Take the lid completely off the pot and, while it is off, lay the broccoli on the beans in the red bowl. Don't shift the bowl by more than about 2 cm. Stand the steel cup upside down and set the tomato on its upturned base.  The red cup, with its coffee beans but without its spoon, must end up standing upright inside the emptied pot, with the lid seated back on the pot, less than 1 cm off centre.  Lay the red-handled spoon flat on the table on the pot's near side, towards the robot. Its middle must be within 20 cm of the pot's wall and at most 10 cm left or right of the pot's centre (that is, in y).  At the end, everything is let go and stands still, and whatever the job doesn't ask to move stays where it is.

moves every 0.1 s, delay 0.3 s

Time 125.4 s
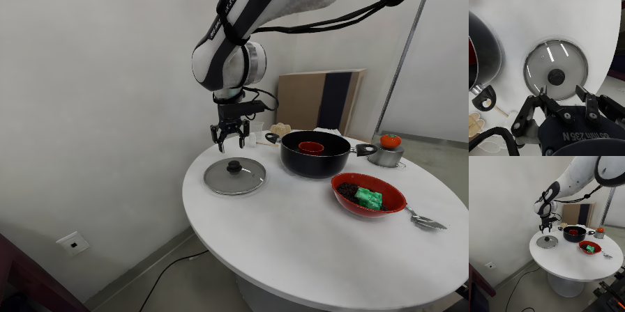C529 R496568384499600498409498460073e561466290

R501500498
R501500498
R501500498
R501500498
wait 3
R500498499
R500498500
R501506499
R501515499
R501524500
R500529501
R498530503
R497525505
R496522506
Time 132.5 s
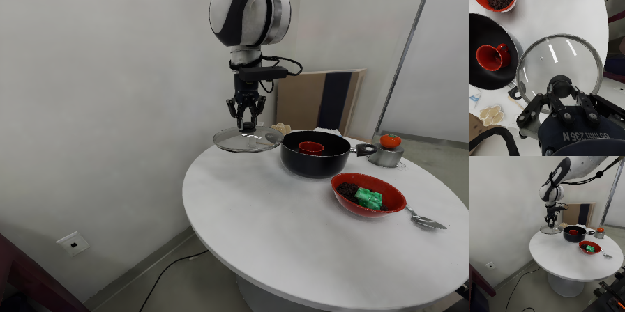C529 R514546386499600495409497459045e571450286

R549488512505500499490
R550490512505500499490
R551492513505500500490
R550492513505500500490
R551494514505500500490
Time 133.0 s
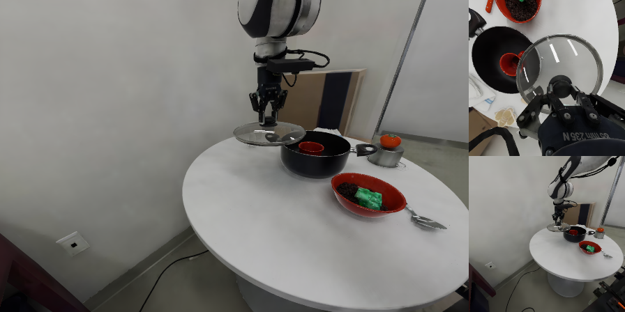C529 R532543387499600494409497459045e578443285

R550494514505500500490
R549495514505501500490
R549497514505501500490
R549499514505500500490
R548500514506500500490
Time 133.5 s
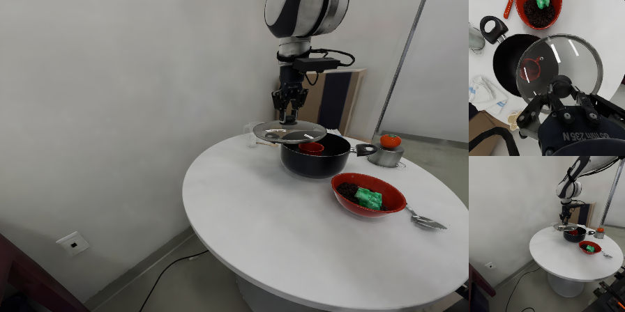C529 R550544390499600494409497459045e584440284

R536498513506500500490
R531498512505500500490
R526498511505500500490
R524499512505500500490
R523499512505501500490
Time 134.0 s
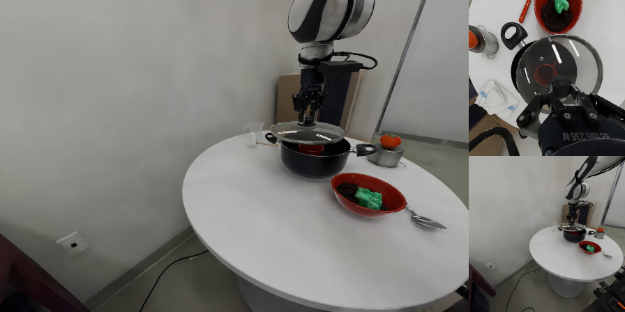C529 R566547392499600494409497459045e588439285

R520498513505501499490
R516496513505500499490
R511497513506500499490
R508499513506500499490
R507501512506500499490
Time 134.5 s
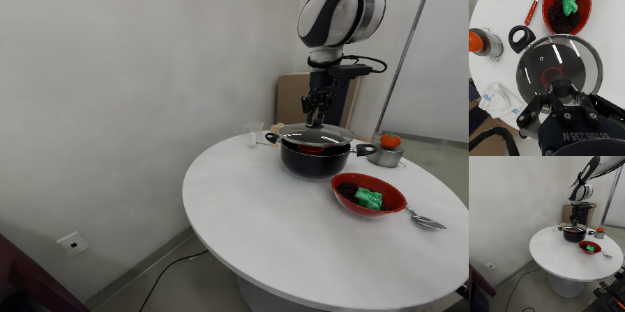C529 R572550392499600494409496459045e590439285

R507502512505500499490
R506503513505500499490
R506501514505500499490
R505500515505501499490
R505498515505501499490
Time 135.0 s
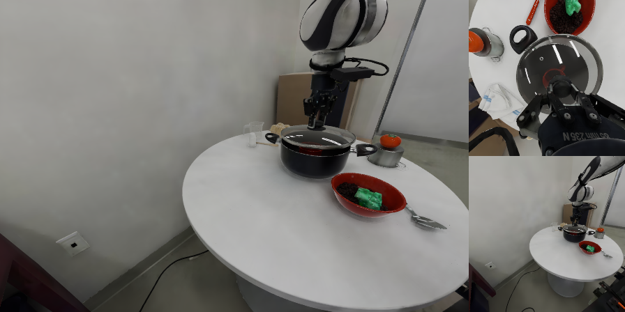C529 R573552391499600494409496459045e590439285

R505498516505501499490
R505497516505500499490
R505497516505500499490
R505498514504500499490
R504499510503500499490
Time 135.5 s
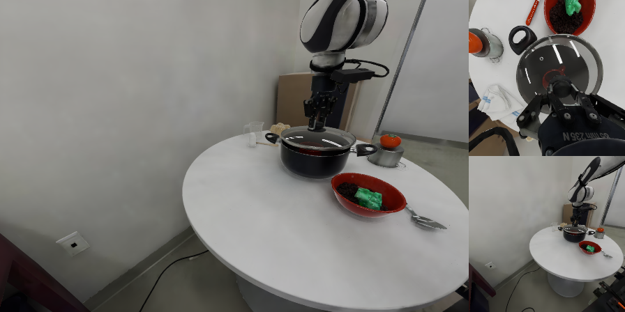C529 R573552391499600495409497459045e590439285

R502499507
R501499504
R500499503
hold
hold
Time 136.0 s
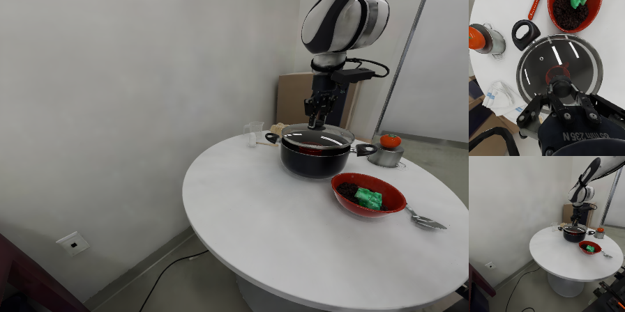C529 R575552394499600499409498460045e591439286

hold
hold
hold
hold
hold
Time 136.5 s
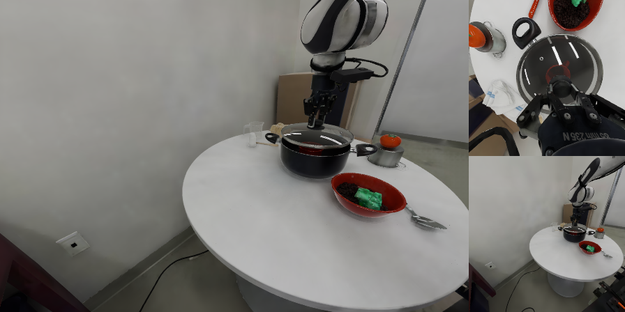C529 R574552395499600499409499459045e590439286

hold
R500506497
R500512496
R500515496
R499517496
R499515498
R499512499
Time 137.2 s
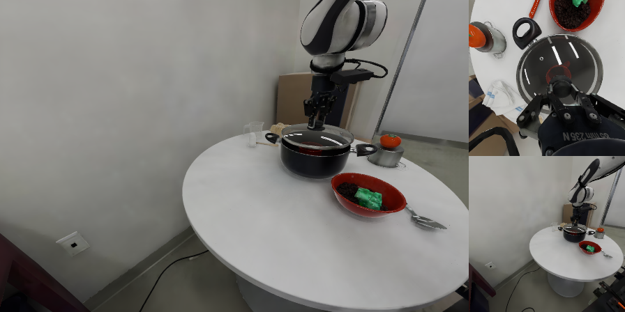C529 R575553395500600498409499459045e590440287

R499508497
R499505496
R500503497
R502503498
R501503500
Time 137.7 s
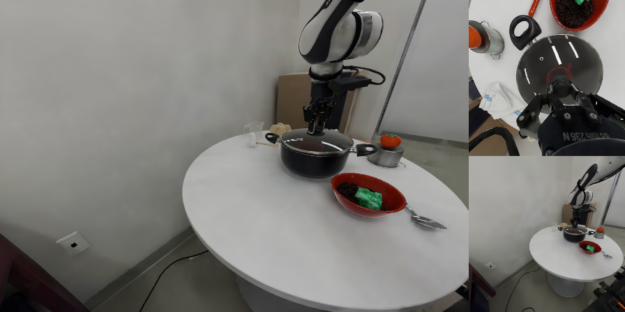C529 R575557395501600498409500459045e589442288

R500503502
R497503501
R495504501
R495504499
R495504497
R497504496
R500504495
R501505497
R501505498
R501505499
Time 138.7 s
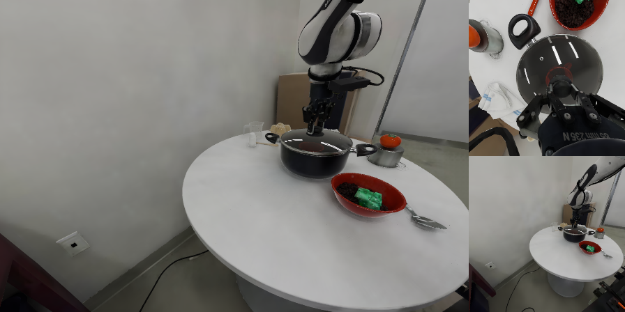C529 R574558395501600498409500459045e589442288

R500505499
R500505499
R500505499
R500505499
R500505499
R500505499
R500505498
R500504498
R500504498
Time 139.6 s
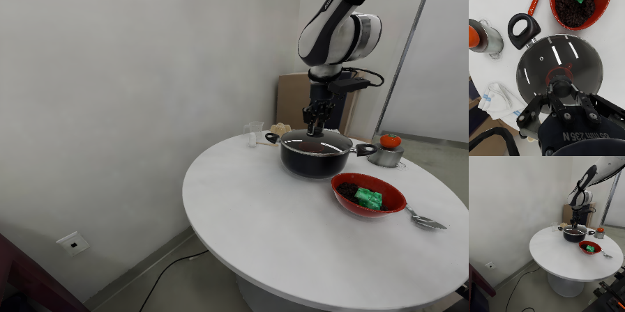C529 R575559395501600498409500459045e589442288

R500503498
R500503497
R500503497500500501530
R500503497500500501530
R500503497500500501530
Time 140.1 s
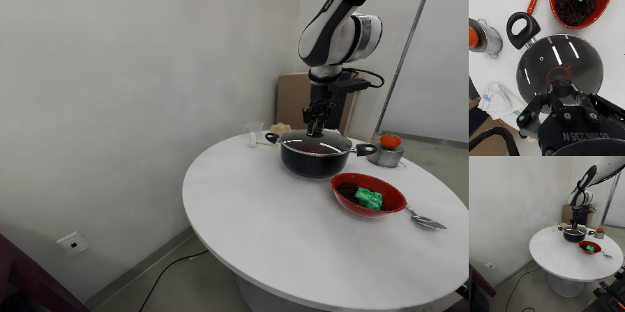C529 R575559395500600499409499459045e589442288

R499503496499500501523
R498501496499500501514
R497500497499500501505
R497499498
R498499498
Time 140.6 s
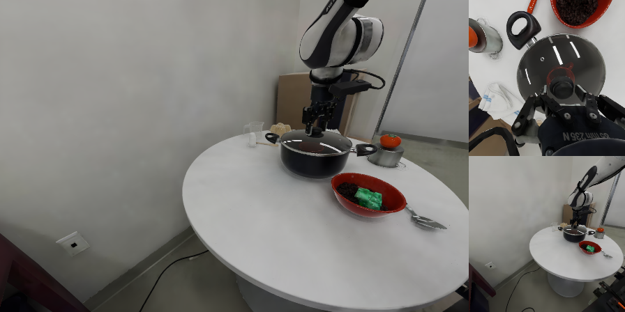C529 R575560395500600499409500459076e589442288

R499498499
R500498499
R500498499
R500498499
R500498499
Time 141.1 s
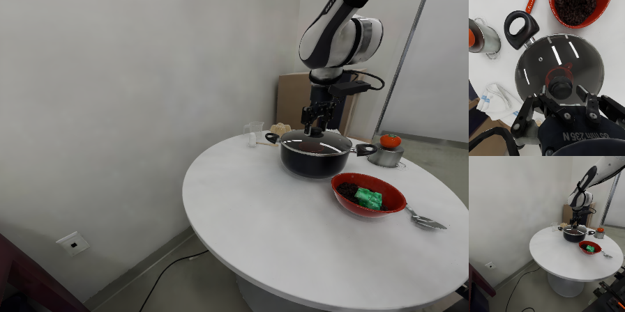C529 R575560395499600499409499459075e590441288

R500491499
R500483499
R500467499
R501453499
R501441500
R503435500
R505438501
R506444501500500497500
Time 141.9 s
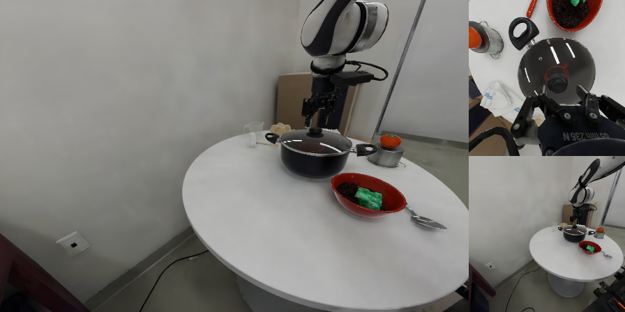C529 R573549394497600499409497459075e591438285

R507465502500501496500
R507483503500501496500
R507497503500501495500
R506503504499501495500
R506504504499501495500
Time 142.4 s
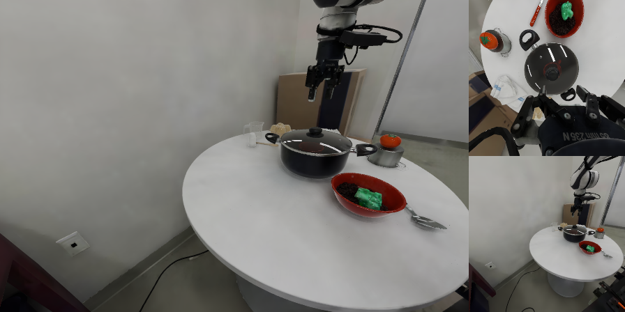C529 R573529393495600499409495458075e594432279

R505504505500502495500
R504503506500502496500
R502503506500502497500
R500502505
R499501504
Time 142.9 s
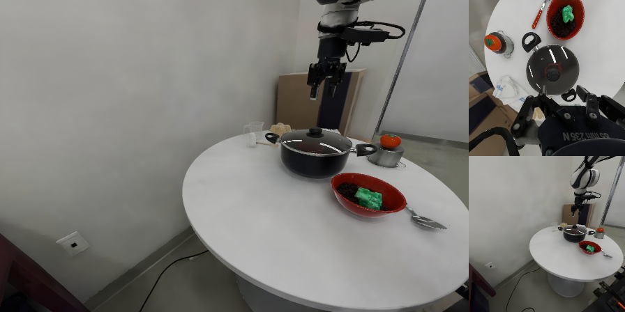C529 R575529393498600499409497459075e594432279

R500500502
hold
hold
hold
hold
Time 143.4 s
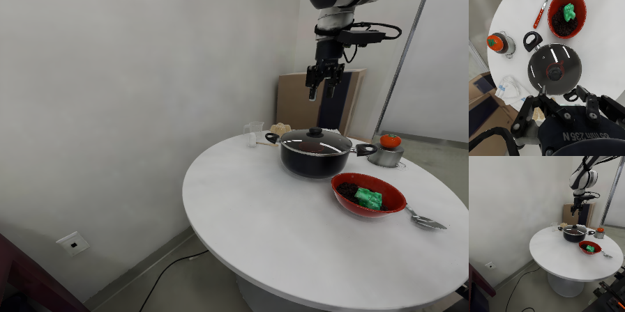C529 R574530395500600499408499460075e593433280

hold
hold
hold
hold
hold
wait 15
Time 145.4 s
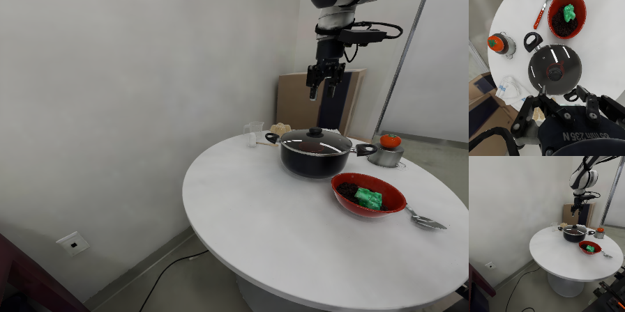C529 R575529394500600498408499460075e593433280

done
